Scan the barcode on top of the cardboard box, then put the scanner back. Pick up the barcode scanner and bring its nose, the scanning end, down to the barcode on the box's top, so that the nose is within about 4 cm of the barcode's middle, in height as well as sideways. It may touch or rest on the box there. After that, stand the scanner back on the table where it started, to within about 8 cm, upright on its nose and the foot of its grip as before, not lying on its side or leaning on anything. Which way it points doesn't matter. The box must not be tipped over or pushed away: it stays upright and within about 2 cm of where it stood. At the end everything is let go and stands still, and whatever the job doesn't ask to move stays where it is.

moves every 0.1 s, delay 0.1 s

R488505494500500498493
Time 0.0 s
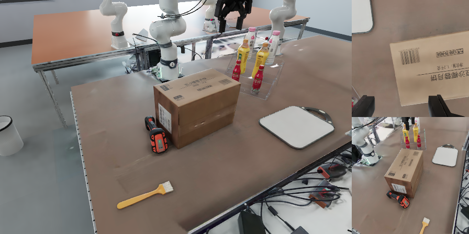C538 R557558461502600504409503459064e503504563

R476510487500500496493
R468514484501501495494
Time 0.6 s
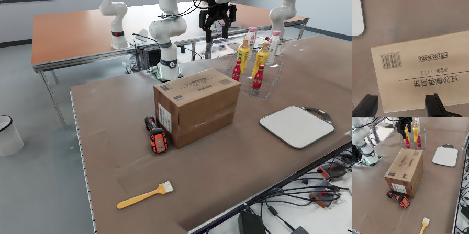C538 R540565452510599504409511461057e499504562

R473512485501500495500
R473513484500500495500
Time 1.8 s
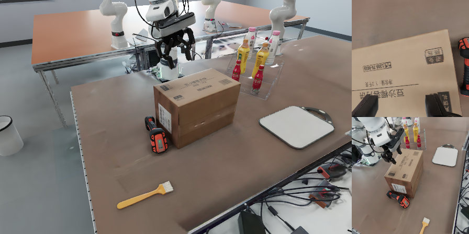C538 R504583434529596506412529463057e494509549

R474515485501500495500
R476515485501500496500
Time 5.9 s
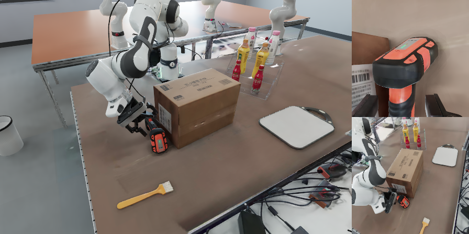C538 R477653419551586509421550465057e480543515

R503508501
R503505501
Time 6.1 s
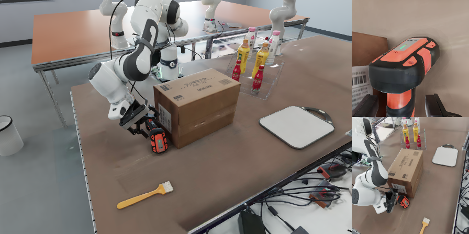C538 R478655419551586509421550465057e481543515

R504506501
R504507501
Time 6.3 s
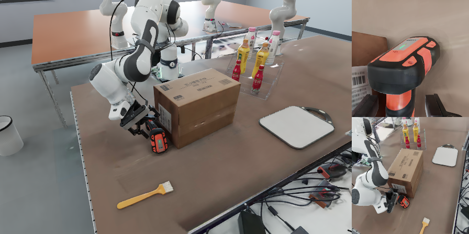C538 R479656420551586509421550465057e481543515

R504507501
R502504500
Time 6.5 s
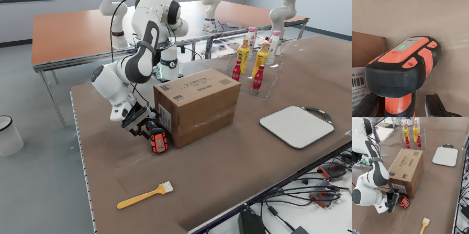C538 R479658420551586509421550465057e481544514

R501501500500499500460
R500500500500499500460
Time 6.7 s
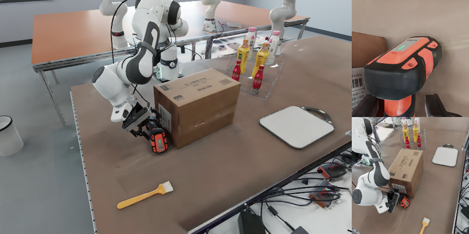C538 R480658420551586509421550464055e482544514

R500500501500500500460
R499500501500500500460
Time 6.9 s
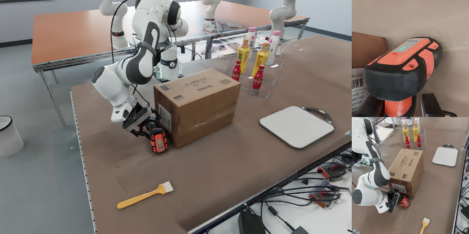C538 R480658420551586509421550464042e482544514

R500500501500500500460
R499500501500500501462
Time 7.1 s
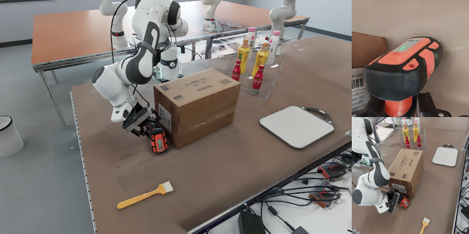C538 R480658420551586509422551464038e481544514

R499500501500500501462
R499500501500500501462
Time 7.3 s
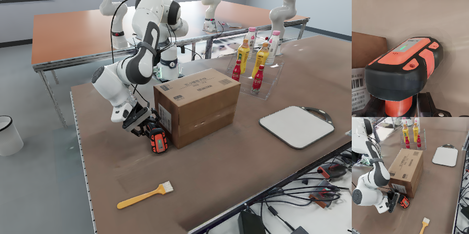C538 R480658420551586509421550464038e482544514

hold
hold
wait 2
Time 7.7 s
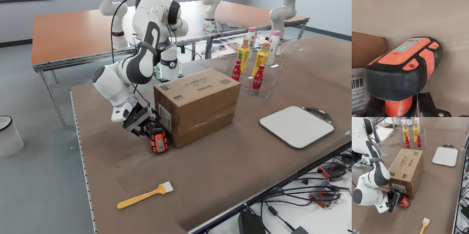C538 R480658420550586509421550464038e482544514

hold
hold
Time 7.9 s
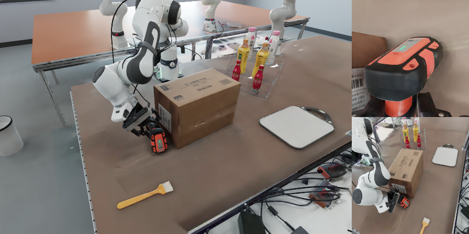C538 R480658420550586509421550464038e482544514

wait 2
R497488498
R494476496
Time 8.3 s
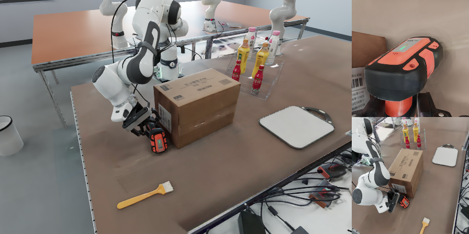C538 R479657420550586509421549464038e482543515

R493458493
R493450492
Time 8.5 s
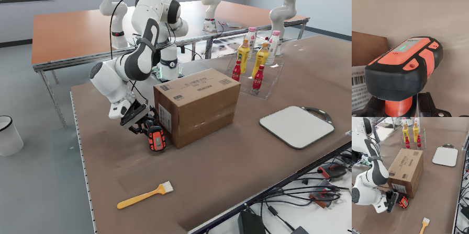C538 R477649419550586509421549464038e481541516

R493445493
R494443494
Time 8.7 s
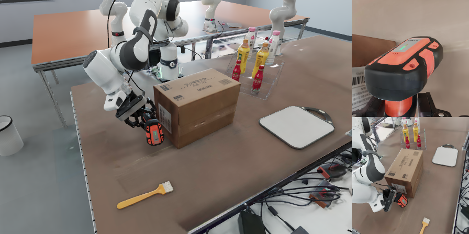C538 R475638417550586509421549464038e480539517

R497441496
R499441497
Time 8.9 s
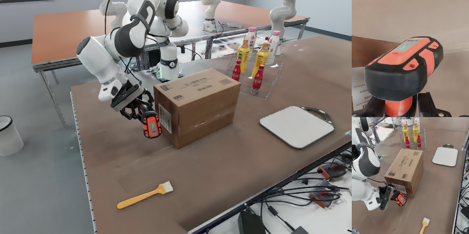C538 R474626416550586509421549464038e479537519

R504442501
R508442503
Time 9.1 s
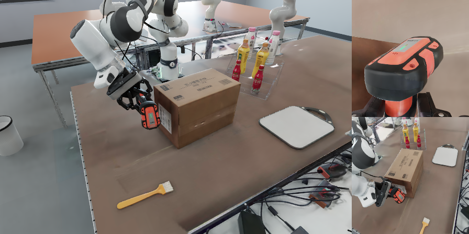C538 R474614416550586509421549464038e478534521

R516443509
R521446512
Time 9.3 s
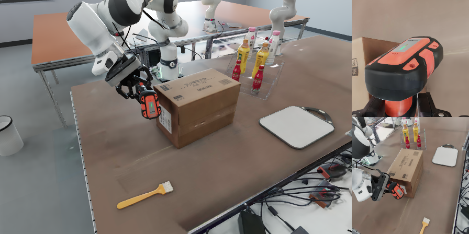C538 R477599419550586509421550464038e480529525

R530454519
R536459523
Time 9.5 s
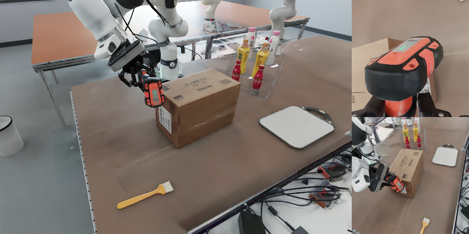C538 R482592421550586509421550464038e481525528

R526477517
R512491506
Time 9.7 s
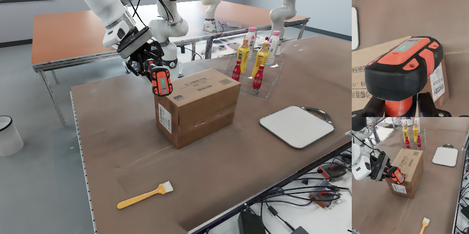C538 R489585426550586509421549464038e484520533

R502501500
R505497501
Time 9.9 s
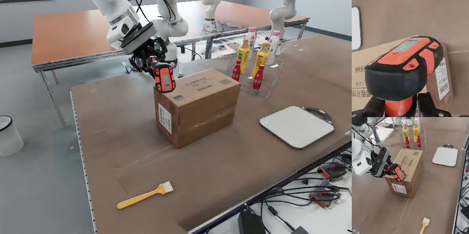C538 R488586427550586510421550464038e484519534

R509491502
R509492503
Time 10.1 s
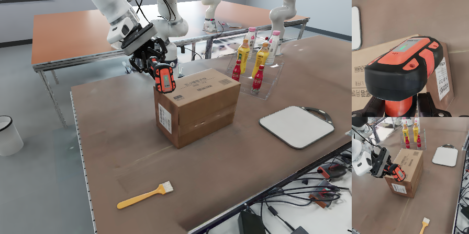C538 R489585427550586509421550464038e485518535

R505497501
R503498499
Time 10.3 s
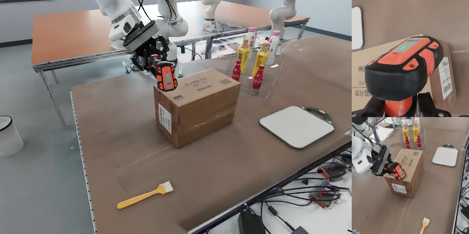C538 R490585428550586509421550464038e485518535

R502498499
R502497499
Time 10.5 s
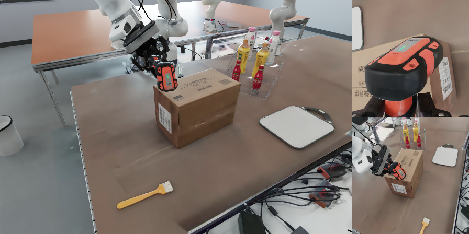C538 R490584427550586509421550464038e485518536

R502498499
R502498499
R502498499
R501498499
R501498499
R501498499
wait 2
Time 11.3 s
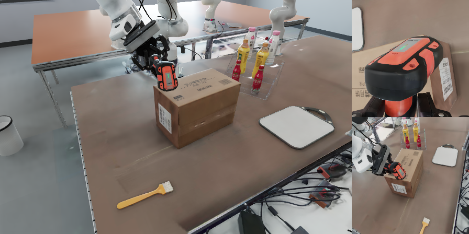C538 R491584427550586509421550464038e485517536

hold
R513500509
R525500517
R532500522
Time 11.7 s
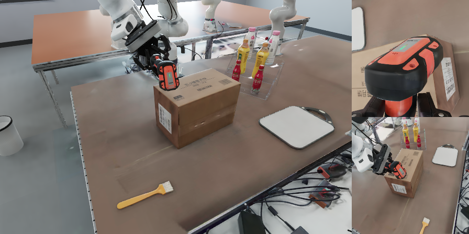C538 R496584430551586510422551464038e486515539

R529501521
R526502521
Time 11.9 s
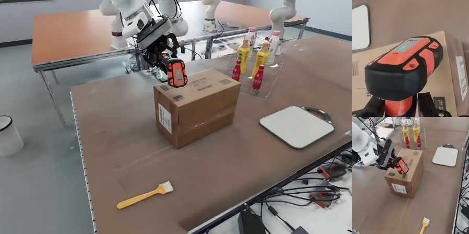C538 R502583435551586509421550464038e488511545

R526503521
R528501521
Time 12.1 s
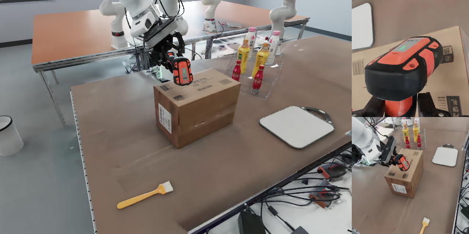C538 R510584440551586509421550464038e490508551

R528502520
R527503520
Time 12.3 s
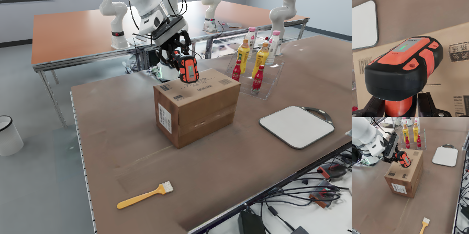C538 R516584444551586509421550464038e491506556

R528503521
R527502521
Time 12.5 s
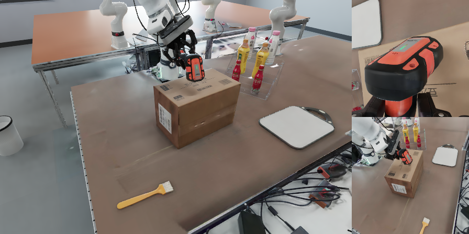C538 R520584448551586509421550464038e491505559

R527502520
R527504520
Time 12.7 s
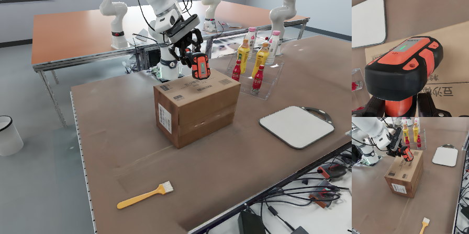C538 R528584453551586509421550464038e491503564

R528505520
R528505520
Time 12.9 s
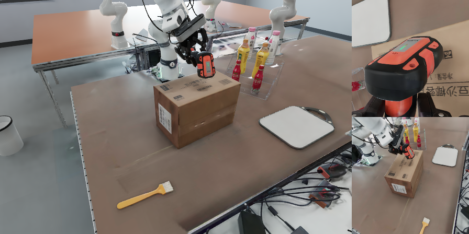C538 R533585456550586510421550464038e492502567

R527505520
R527506520
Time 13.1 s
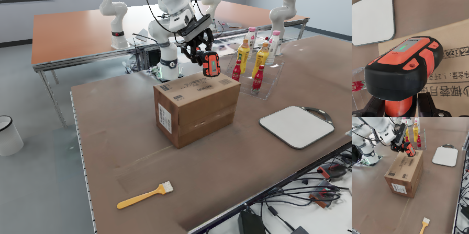C538 R539586460550586510421550464038e492501571

R527509519
R524510516
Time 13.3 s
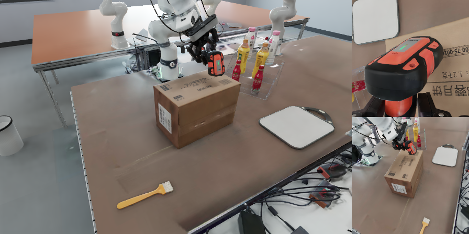C538 R544587465550586509421550464038e492501574

R519510513
R514507510
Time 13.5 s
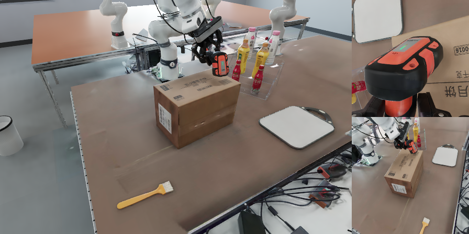C538 R549590467550586509421550464038e492501575

R509503506
R506506504
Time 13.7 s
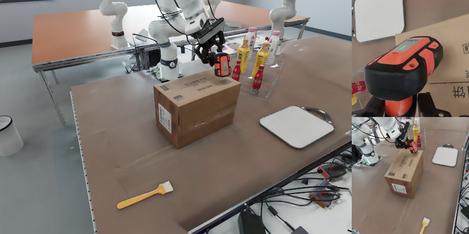C538 R551591469550586509421550464038e492500576

R504508503
R504510503
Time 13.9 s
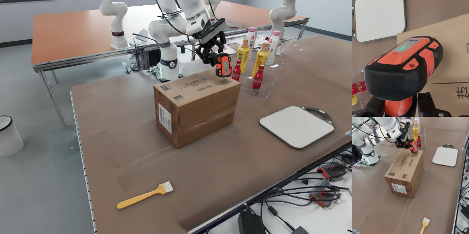C538 R552592470550586509421550465038e492500576

R505507502
R504506502
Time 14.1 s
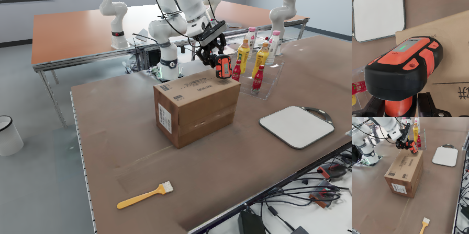C538 R553594470550586509421550465038e492500576

R503506502
R503507502
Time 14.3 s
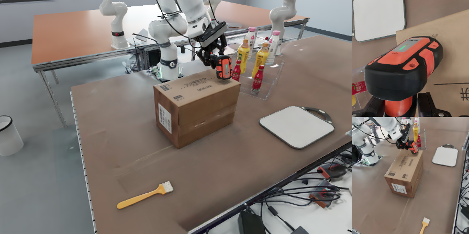C538 R553595471550586509421550465038e492500576

R503505501
R502503500
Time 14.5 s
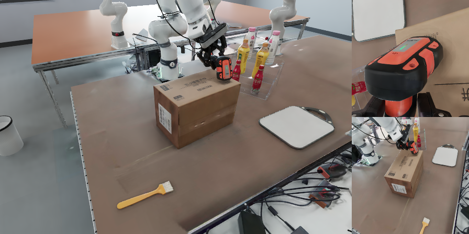C538 R554596471550586509421550465038e493500576

R501501499
hold
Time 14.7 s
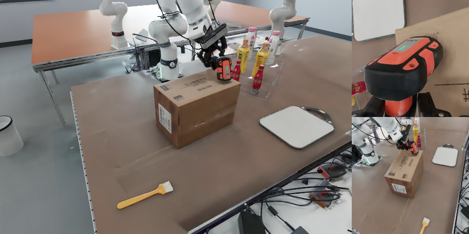C538 R554596471550586509421550464038e493500576

hold
hold
hold
